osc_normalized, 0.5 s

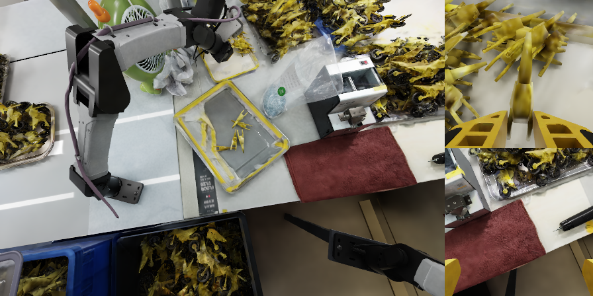R 280 -443 303, 47 -1 -88, 0 -100 1, 94. L 575 143 47, 56 -26 -79, -60 -78 -18, 18. Camera 78 2 540, 24 13 -96, 23 -97 -7

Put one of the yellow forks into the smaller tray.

[0.000, 0.000, 0.000, 0.000, 0.000, 0.000, -1.00, 0.035, 0.014, -0.063, 0.005, 0.001, 0.001, 1.00]
